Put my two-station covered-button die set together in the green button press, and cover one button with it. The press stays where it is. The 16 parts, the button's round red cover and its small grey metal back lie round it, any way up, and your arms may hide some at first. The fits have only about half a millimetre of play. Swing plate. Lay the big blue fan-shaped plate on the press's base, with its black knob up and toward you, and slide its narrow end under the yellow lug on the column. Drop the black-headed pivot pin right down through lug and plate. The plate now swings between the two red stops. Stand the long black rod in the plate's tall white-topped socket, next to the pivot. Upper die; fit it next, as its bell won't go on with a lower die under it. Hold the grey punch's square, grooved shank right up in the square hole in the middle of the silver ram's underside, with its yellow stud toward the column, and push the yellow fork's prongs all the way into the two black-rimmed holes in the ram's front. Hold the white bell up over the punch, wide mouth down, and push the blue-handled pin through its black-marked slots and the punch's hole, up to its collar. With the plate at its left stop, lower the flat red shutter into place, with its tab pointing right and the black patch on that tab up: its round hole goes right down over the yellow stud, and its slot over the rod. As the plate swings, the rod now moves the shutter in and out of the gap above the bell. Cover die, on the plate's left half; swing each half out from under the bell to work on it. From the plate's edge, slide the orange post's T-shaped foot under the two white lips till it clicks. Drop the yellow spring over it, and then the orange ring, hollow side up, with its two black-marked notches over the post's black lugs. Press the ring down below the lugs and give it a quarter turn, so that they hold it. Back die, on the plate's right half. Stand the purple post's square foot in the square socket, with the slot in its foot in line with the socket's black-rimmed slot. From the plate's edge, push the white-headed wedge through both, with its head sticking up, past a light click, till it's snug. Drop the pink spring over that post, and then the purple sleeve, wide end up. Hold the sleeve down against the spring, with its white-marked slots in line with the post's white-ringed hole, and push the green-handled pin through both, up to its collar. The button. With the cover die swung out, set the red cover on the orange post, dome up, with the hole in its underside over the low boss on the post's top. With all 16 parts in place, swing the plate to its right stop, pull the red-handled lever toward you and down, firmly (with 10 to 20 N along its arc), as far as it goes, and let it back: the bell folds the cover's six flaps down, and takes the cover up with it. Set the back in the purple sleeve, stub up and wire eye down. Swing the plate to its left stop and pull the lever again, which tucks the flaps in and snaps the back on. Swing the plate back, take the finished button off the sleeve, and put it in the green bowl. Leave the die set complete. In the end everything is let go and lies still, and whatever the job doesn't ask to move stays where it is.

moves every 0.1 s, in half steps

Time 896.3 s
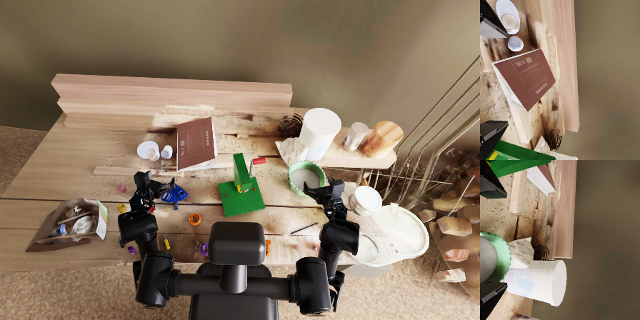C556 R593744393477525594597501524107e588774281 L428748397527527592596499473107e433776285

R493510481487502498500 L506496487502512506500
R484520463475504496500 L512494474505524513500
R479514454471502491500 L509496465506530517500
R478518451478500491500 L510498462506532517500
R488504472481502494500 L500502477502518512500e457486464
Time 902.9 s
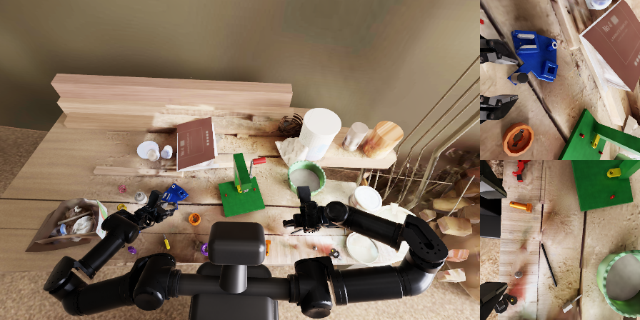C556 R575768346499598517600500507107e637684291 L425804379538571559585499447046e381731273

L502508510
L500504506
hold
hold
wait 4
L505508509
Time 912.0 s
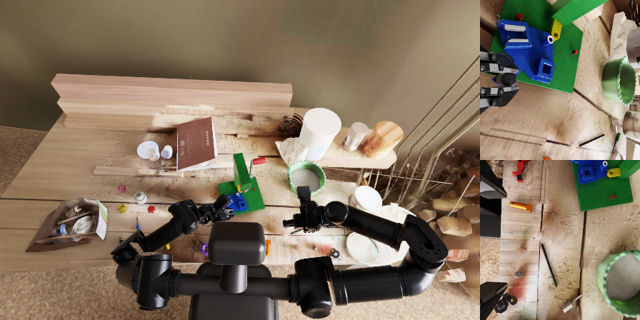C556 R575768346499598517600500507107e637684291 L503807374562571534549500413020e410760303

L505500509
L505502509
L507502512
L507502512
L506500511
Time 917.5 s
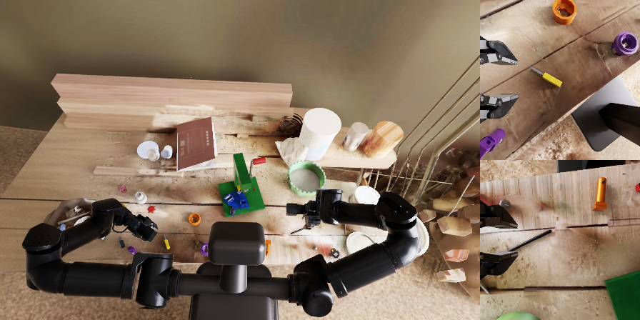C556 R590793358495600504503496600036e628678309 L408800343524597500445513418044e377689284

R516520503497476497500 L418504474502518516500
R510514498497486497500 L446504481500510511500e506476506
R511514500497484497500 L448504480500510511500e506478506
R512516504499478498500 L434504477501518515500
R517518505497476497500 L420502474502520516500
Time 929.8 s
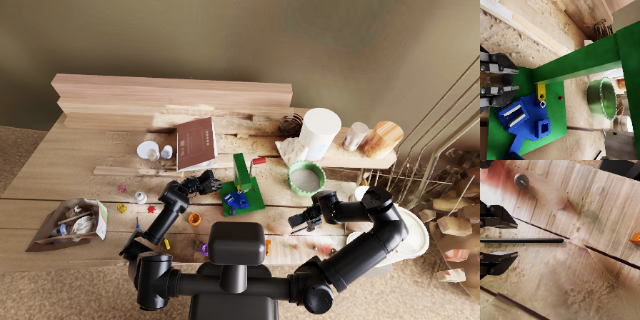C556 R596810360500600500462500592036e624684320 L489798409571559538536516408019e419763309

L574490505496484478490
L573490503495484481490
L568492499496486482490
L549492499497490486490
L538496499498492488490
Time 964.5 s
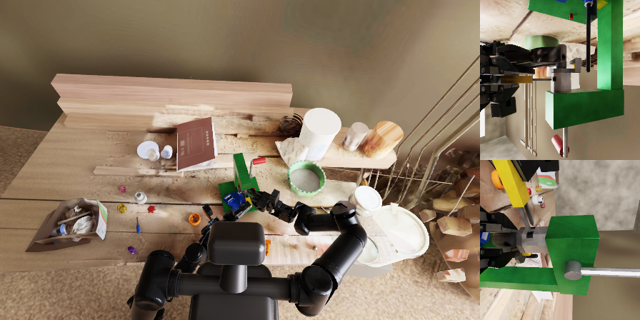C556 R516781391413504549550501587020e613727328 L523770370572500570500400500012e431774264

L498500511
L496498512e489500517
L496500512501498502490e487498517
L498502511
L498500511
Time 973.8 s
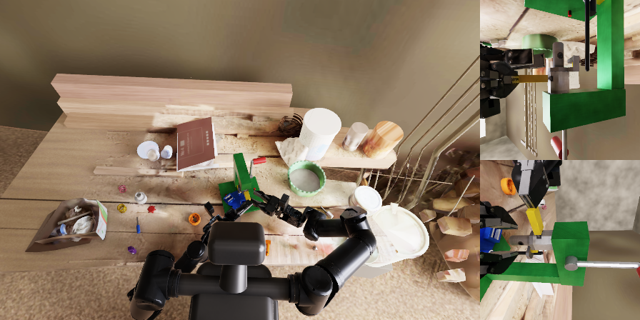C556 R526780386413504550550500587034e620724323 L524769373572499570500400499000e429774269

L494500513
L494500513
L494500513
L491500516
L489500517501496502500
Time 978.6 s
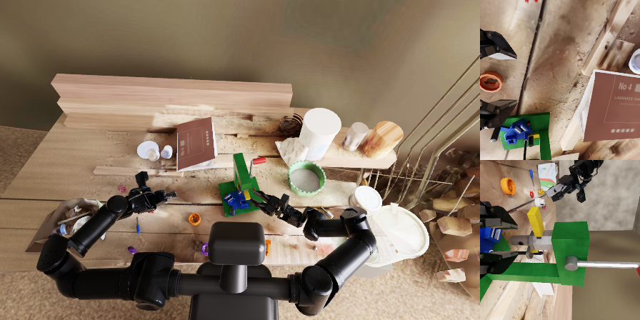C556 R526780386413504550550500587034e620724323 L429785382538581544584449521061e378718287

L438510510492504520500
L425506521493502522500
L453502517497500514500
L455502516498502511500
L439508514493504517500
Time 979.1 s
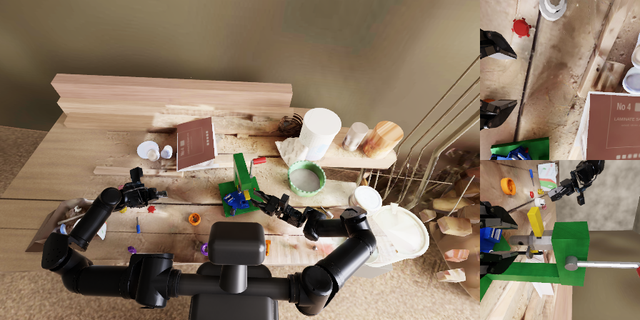C556 R526780386413504550550500587034e620724323 L414788384526589537591465520061e379721291

L426508518493502522500
L455500516498500513500
L455502516498500511500
L439510514493504517500
L428508518493502522500
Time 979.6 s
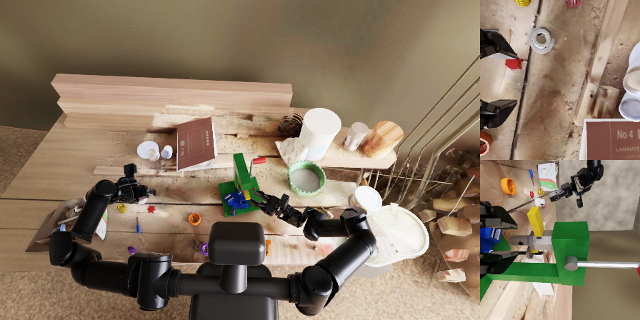C556 R526780386413504550550500587034e620724323 L398791387512594531596481520061e382725298

L457500516497500514500
L457504516496502512500
L443514514495504517500
L444510516495502515500
L460506512496502512500
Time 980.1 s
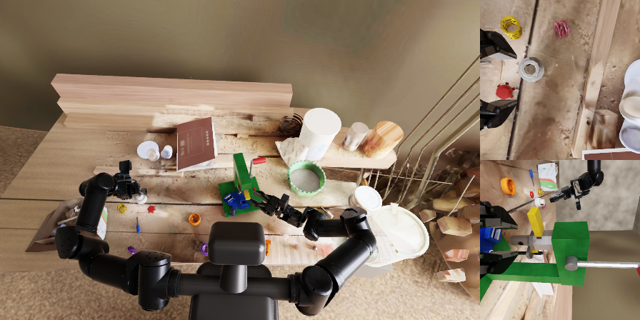C556 R526780386413504550550500587034e620724323 L385793390499596527598496518061e385726305

L477514513498500507500
L487522511e502492512
L492526507499500503500e502490510
L486520503
L491516503
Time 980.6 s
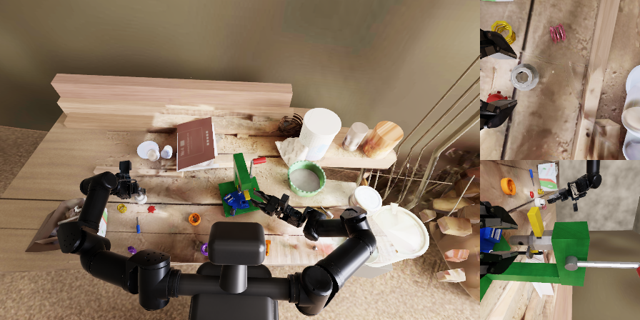C556 R526780386413504550550500587034e620724323 L381798392496596526598499518061e386725308

L495514504
L498512505498500501500
L495512504
L498512505499500503500
L497510503
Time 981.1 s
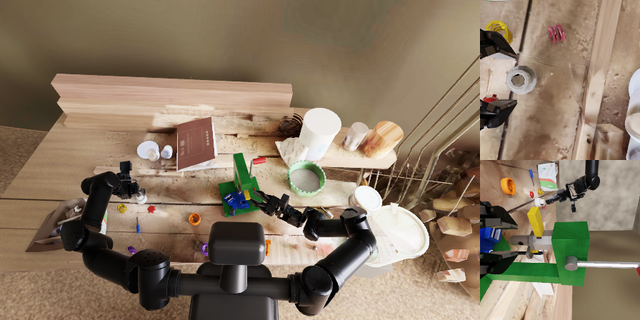C556 R526780386413504550550500587034e620724323 L380801393495597525598500518061e387726310

L499506503e498490501
Le496488499
L495500498
hold
hold
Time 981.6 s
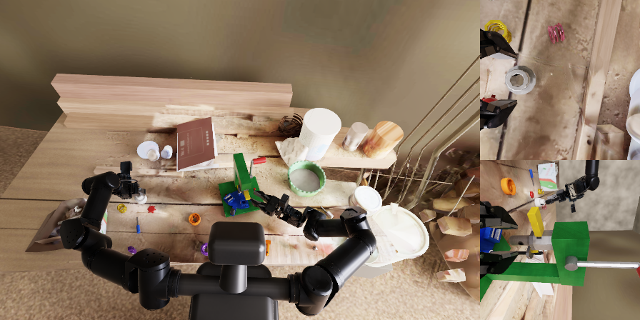C556 R526780386413504550550500587034e620724323 L380801393495597525598501518061e387725310

hold
L499514504
L498526507
L502528506
L501516502
L499512503
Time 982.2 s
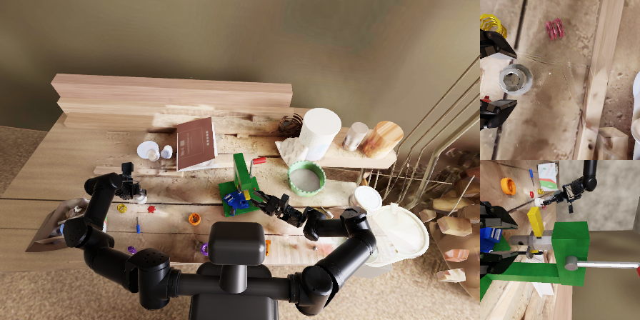C556 R526780386413504550550500587034e620724323 L380806394495597525598501518061e388726312

L499514503
L501516504
L501514504
L499514504
L499514504
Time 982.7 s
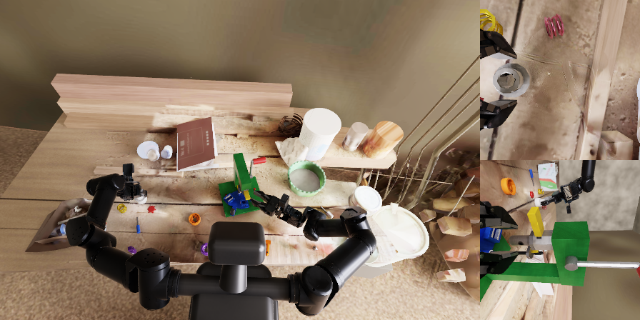C556 R526780386413504550550500587034e620724323 L380809395495597525598501518061e389727313

L501510502
L501504502500500500460
L500502500500500500460
L500502500500502500471
L500502500500502500486
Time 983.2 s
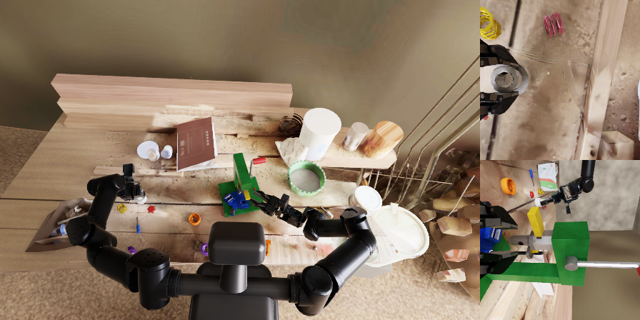C556 R526780386413504550550500587034e620724322 L380810395495597525598500518036e389728313

L500502500500500500486
L500502500500500500486
hold
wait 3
R490498472501500502539 L506476498
R480498444501502504539 L509452497
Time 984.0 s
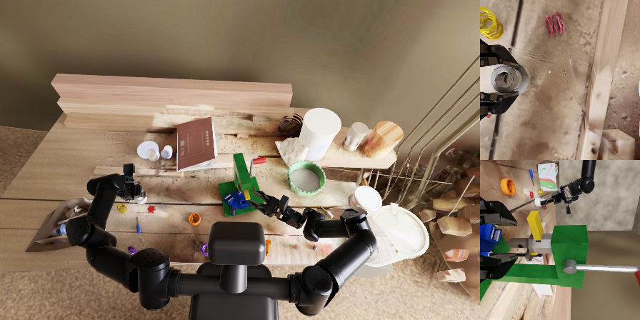C556 R525779383414503550550499586053e620724322 L381808394495597524598501517036e389727312

R481500441499500504529 L505446502503502501490
R465500455497500503511 L527458499503508503490
R448498468 L554466491501514504490
R429496464 L567470484499516504490
R429494475 L567474484500516506490
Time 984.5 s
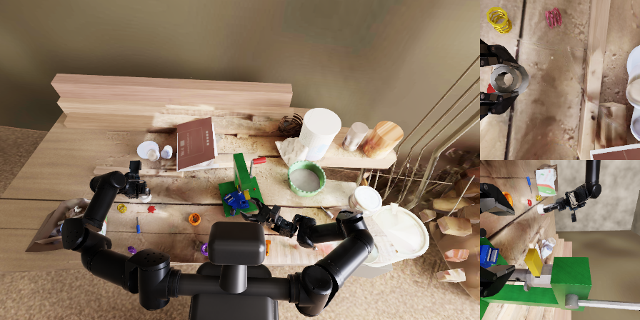C556 R514780373414503551551501586072e618727323 L391798392494596526600504509036e386725309

R427494480 L569476484502518506490
R426494484 L569478486502518506490
R448496487 L543484491501510504490
R448496487501500504500 L545484490501510502490
R440498488 L557482486499514504490
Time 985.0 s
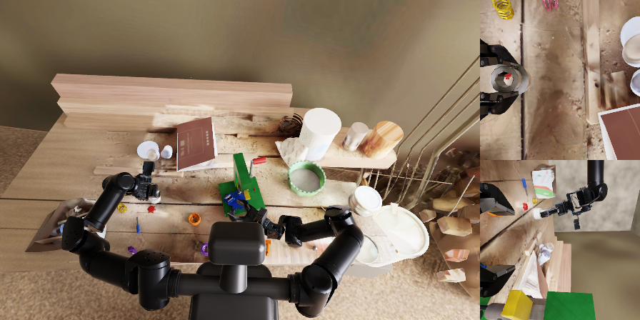C556 R500779371415502552552501585073e610731329 L405793389493596527600508497036e386725308

R426496484 L571480485502518506490
R449494489 L550486490501512504490e499490504
R450494492 L550486490501512504490e500490506
R443498495 L555480488500514506490
R430496494 L572476487501518504490
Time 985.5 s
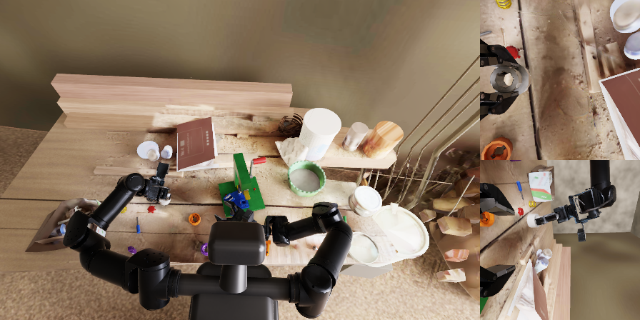C556 R485779369414501552552501586072e601734333 L420789385492596528598512485036e386725309

R452498496 L550484492501512502490
R457498505 L548484491501512504490
R456500518 L559480487502514506490
R447496519 L576478485501518504490
R464496513 L550484492501512502490
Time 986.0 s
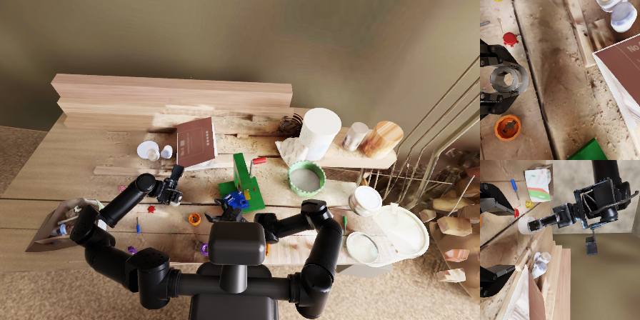C556 R474779371414501551551501586072e593737337 L434785382493595529595516474036e389726313

R482498504 L549484493501512504490
R496500501 L558480490502514506490
Re504506494 L576478485501518504490e516484532
L550484492501512502490e507474525
L547480494501512504490
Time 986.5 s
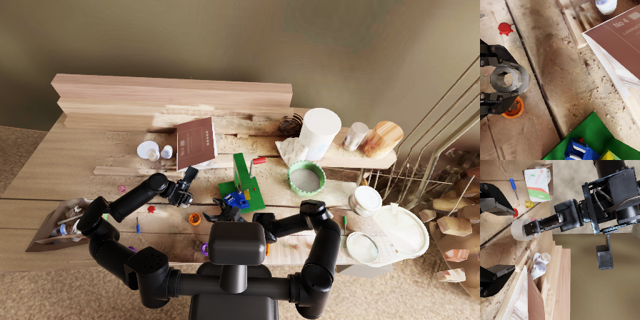C556 R473779372414501551551501586072e592738336 L447782379492595530591519464036e392724319

L558478490502514506490
L569478486502516506490
L552484490501512504490e515476529
L540486494501510502490e510466526
L529484498503508503490
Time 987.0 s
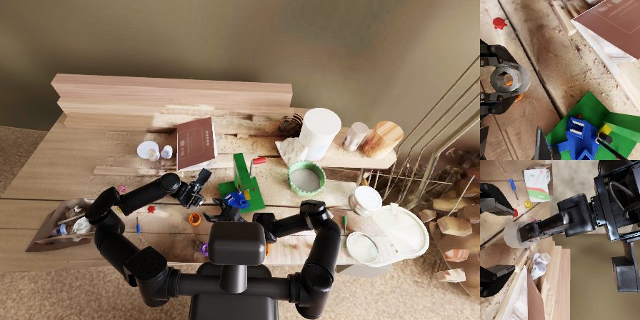C556 R473779371414501551551501586073e592738336 L460778377492595532587522455036e397721326

L530486495503508503490
L526490495501506502490
L522492496501506502490e506468517
L516494498e504462516
L511490500
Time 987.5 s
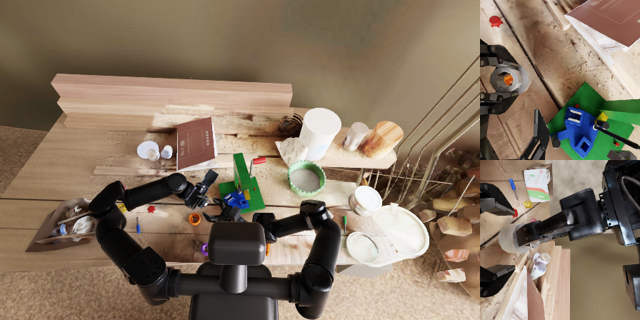C556 R473779371414501551551501586073e592738336 L465776375492594532584524452036e399716330

L511492500501504502490
L514494497
L512494498e504466511
L508496499500502500490e502460510
L499492504
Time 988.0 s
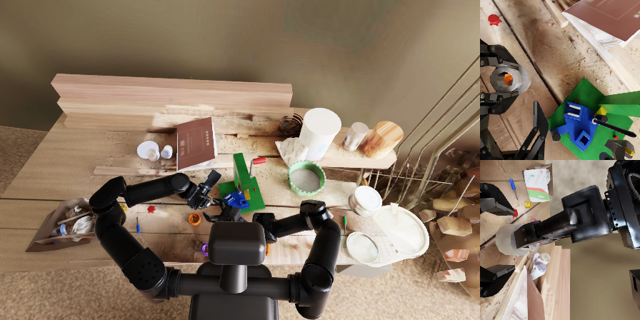C556 R473779371414501551551501586073e591738336 L468776375493594532583524450036e400712332

L499496504
hold
hold
R488500507498500501500
R477502513
R476500515
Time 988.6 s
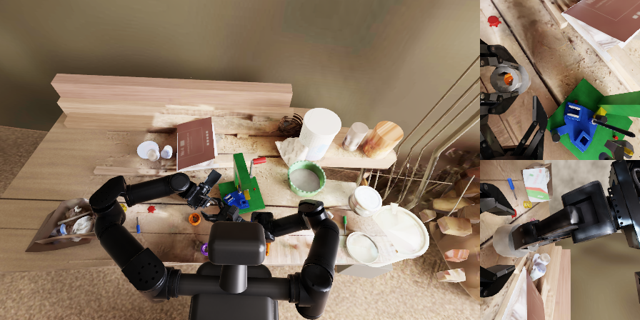C556 R470779373414501551551502586073e590738337 L468775375492594532583524449036e400711333

R486502509
R488502507
R488502507
R486500509498502501500
R486502509
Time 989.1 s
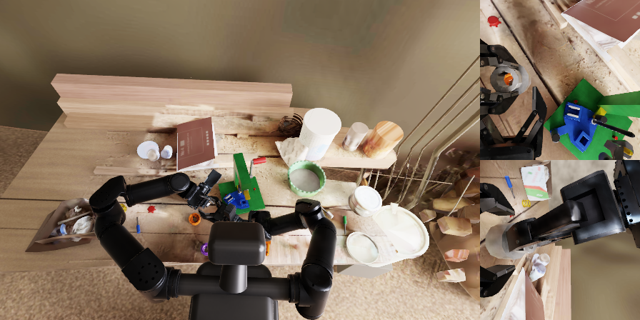C556 R467779374414501552552503586073e587739338 L468775375492594532583524449036e400711333

R486502507
R488502509
R492502507498500501470
R497502503498500501470
R499500503500500500478
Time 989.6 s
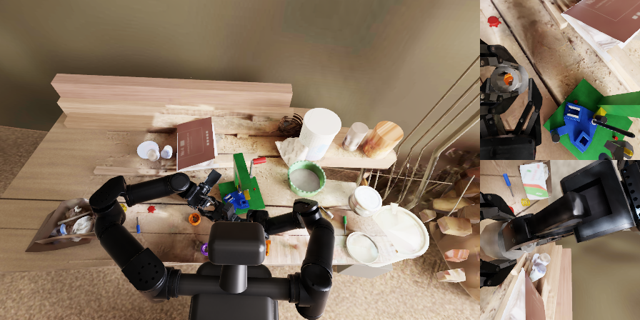C556 R466780376415502552552503585056e585740338 L467775375492594532583524450036e400711333

R497498499500500500487
R499498498500500500487
R499498498500500500487
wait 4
L500498500502500499514
L500498500500500500513
L499500498500500500510
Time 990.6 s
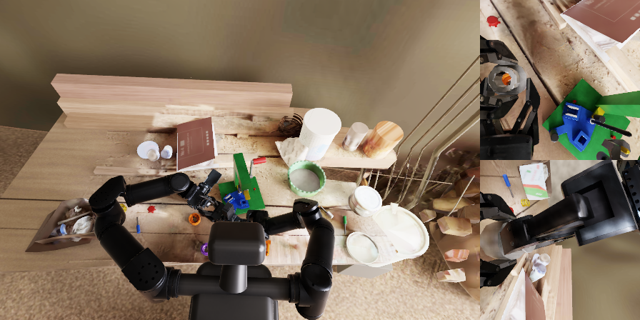C556 R465779375415502552552504585056e585740338 L468775375493594533583524450046e400711332

L497502499
L497504499
L497504497
L497504497
L500476487
L500446477
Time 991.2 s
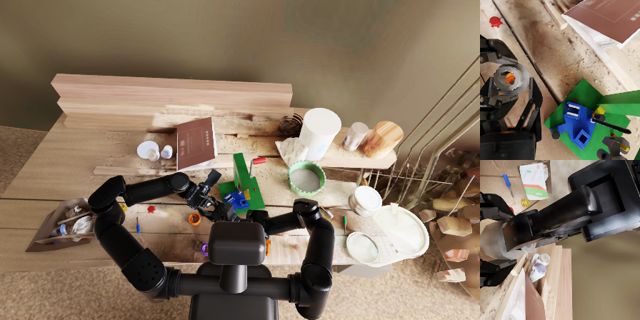C556 R465779376415502552552504585056e586739338 L468772373493594532583524450047e399710332

L501456485
R527508499499496496490 L471486485502492499494e474464475
R556516497498492494490 L444506474499482496494e453470451
R564518500498494494490 L439506478499482498495
R562516501498496494490 L441516479499484496500
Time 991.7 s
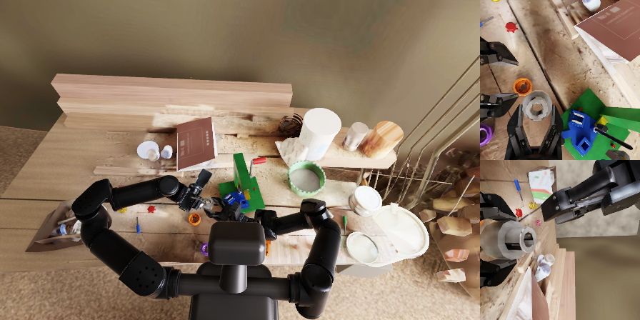C556 R474782375412505547548503588056e592737337 L460768369492594533588522459041e392704324

R565516498498494494490 L439528478499482496500
R574518499499492492490 L431534474498480494500
R547512500500496494490 L458524479497488497500
R546508503499498496490 L455524480497486497500
R554512497498494494490 L446530479499484496500
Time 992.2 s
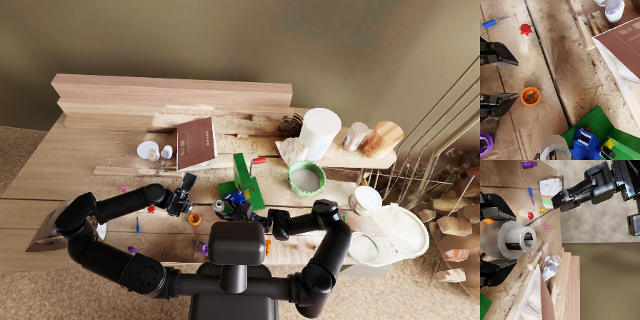C556 R487786373410510542542501591056e602733334 L447774366492594532594518472041e384706311

R575520502497494492490 L429536475499478496500
R548510504498496494490 L458524479497488497500
R548512508498496494490 L456524480497488497500
R555514506498492494490e534490477 L446528479498484494500
R574520511497494492490e539488473 L430536472496478495500
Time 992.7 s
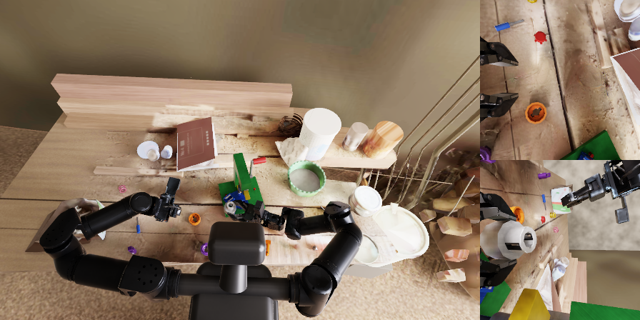C556 R501789373407515534535501594056e610729330 L433780362491595531598514486041e379706297

R548512510 L456524480497486497500
R546512511499498496490 L456524480497486497500
R555514512498494494490 L445528477499484496500
R575522520498496490490 L430536472499478496500
R548512515500498494490 L456524480497486497500
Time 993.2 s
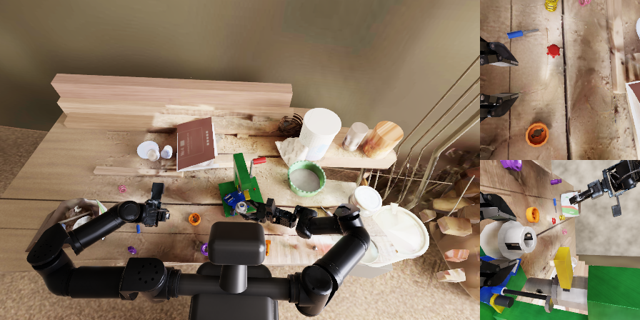C556 R516794376407522530530500595056e615726326 L420786358490595529599510501041e376705284

R532512529501498496490 L456524480497486497500
R528514541498492494490 L445530477498484494500
R533518556497492492490 L430536470496478495500
R519508540 L456524478497486497500
R492502537 L456524480497488497500
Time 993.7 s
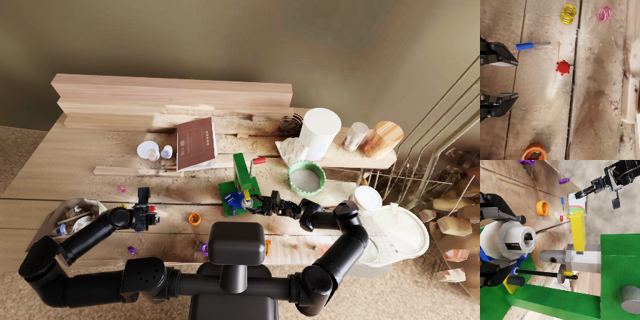C556 R521797384406526524525501597056e614726328 L409791355491596528599506512041e376704277

R475500541 L445530477498484494500
R465498551 L430534472496478495500
R479502531 L458524479497486497500
R491502510 L459526481497486499500
L452532479499484496500
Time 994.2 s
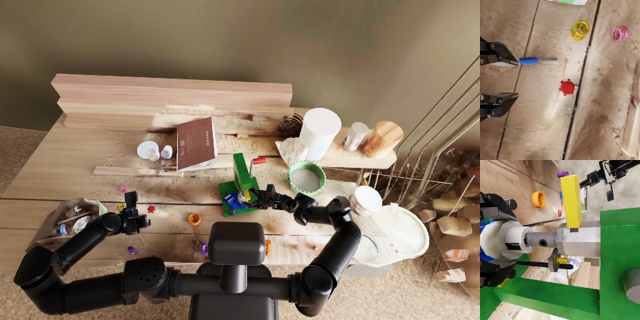C556 R516796392406525524525500597056e608728332 L397796351491596527597502526041e376704272

L444536476497484497500
L458528479497488497500
L474530488497492497500
L485532493
L492530495
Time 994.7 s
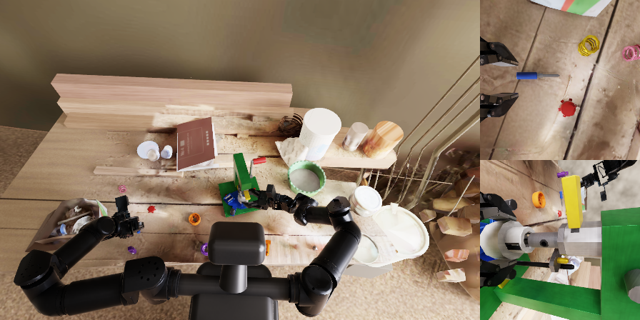C556 R516797391406525524525501597056e608728332 L389803350491596525594500533041e376704271

L494526494
L494522496498498501500
L495520493
L495518493
L495518493497498499500
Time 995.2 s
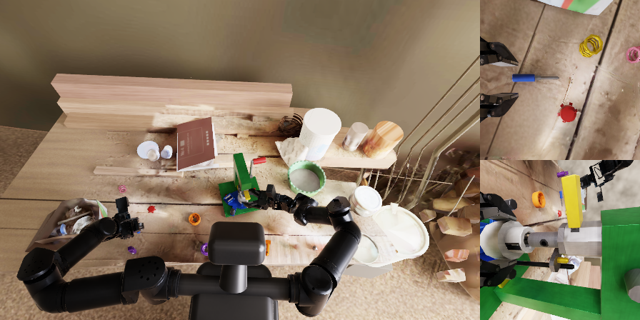C556 R516797391406525524525501597056e608728332 L388807350490596525594500534041e376705273

L496518495
L497516492
L499510492
L499506492
L500504494
L500504494
L501504496
L501504496
L500504494
L500504494
L500502494
L501502496
L501502496
L501502496
L501502496
L501502496
L501502496
L501502496
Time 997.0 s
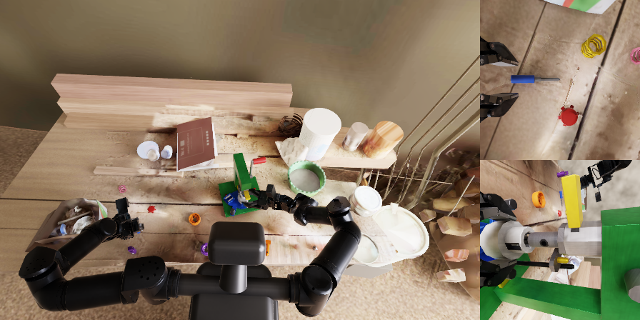C556 R516797391406525524525501597056e608728332 L388809350491596525594500535041e376705274

hold
hold
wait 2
L499514503
L498524505
L498528507
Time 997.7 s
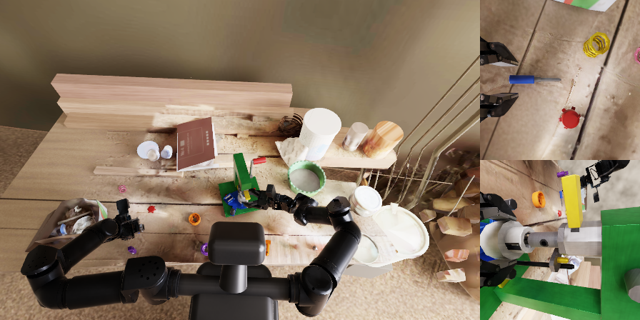C556 R516797391406525524525501597056e608728332 L387812350491597524594500535041e376706275

L498516505
L499512504
L498512505
L499514504
L498514505
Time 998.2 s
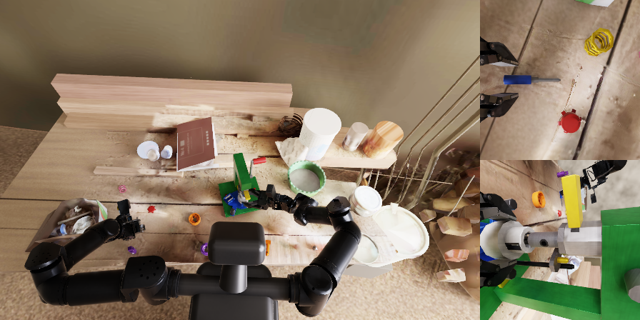C556 R516797391406525524525501597056e608728332 L387815351491597524594500535041e376706278

L499514504
L499514504
L499510504
L499504503500500500465
L499500503500500500465
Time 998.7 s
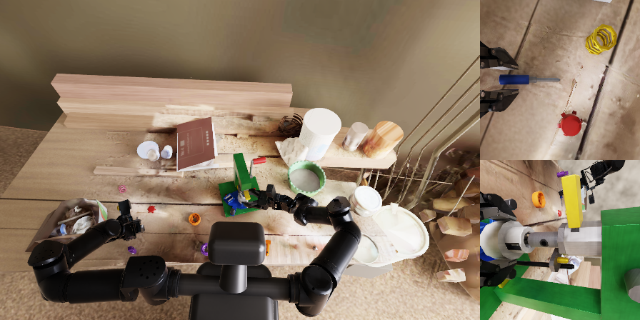C556 R516797391406525524525501597056e608728332 L387818351491597524594501535015e376707279

L499500503500500500476
L501500502500500500492
L501500502500500500492
L501500504500500500492
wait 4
L504470505502502499490
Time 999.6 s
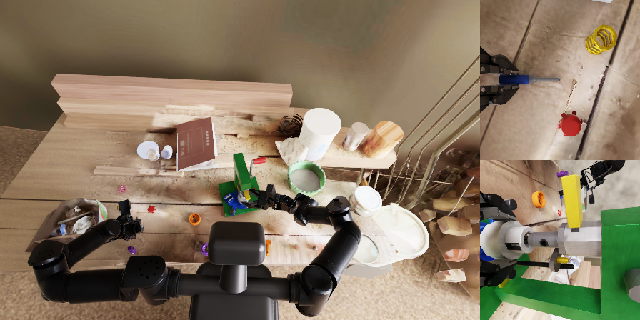C556 R516797391406525524525501597056e608728332 L387817351491597523594501535015e376707279

L508440505502504499490
L530438519504514499490
L555454529504524499490
L554470527504524499490
L556476526504526499490
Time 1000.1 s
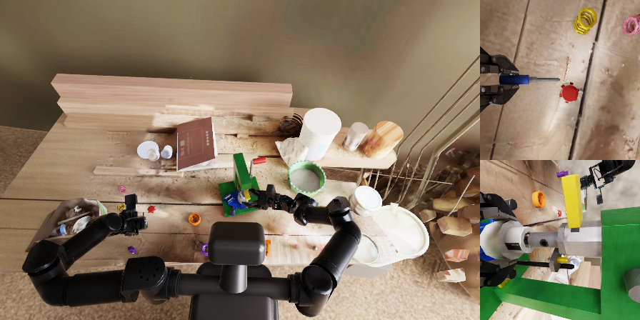C556 R516797391406525524525501597056e608728332 L396807354495597525598500520015e376706278

L563478526504528499490
L561480527504526499490
L558480526504526499490
L565480527504528499490
L560480525504526499490
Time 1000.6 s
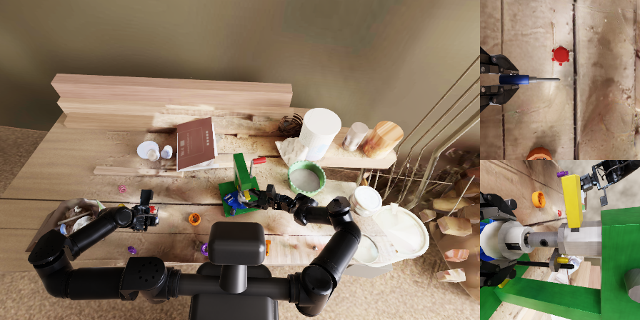C556 R516797391406525524525501597056e608728332 L411803358502596527600499497015e376707285

L560480525504526499490
L565478527504528499490
L560480525504526499490
L560480525504526499490
L565480526504530499490
